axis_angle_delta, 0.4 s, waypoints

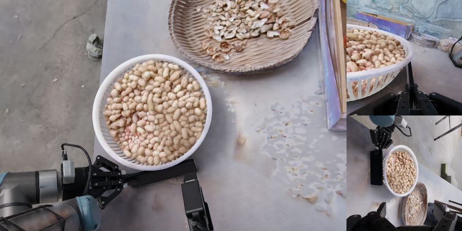R 235 1 317, 72 20 -67, 65 17 75, 88. L 281 179 54, 13 -90 -42, -94 -25 24, 9. Camera 197 -59 1021, 24 14 -96, 3 -99 -14

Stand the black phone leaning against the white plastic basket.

right position: 0.0 0.0 0.0; rotation: -0.18 0.32 -0.93 0.1
left position: 0.0 0.0 -0.6; rotation: 0.46 -0.81 0.36 0.1; gripper: 0.0
